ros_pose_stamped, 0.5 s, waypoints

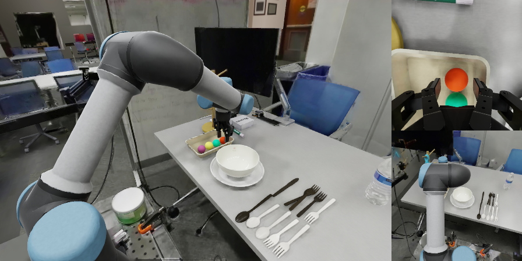R 655 342 43, 0 0 -100, 0 -100 0, 50. Camera 94 -324 575, 45 75 -49, 84 -54 -5
pose: {position: {x: 0.6553, y: 0.3424, z: 0.0433}, orientation: {x: 1.000, y: 0.000, z: -0.001, w: 0.001}}
gripper: {position: 0.0500}

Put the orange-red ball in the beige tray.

pose: {position: {x: 0.5657, y: 0.2924, z: 0.1636}, orientation: {x: 1.000, y: -0.001, z: 0.003, w: 0.000}}
gripper: {position: 0.0501}
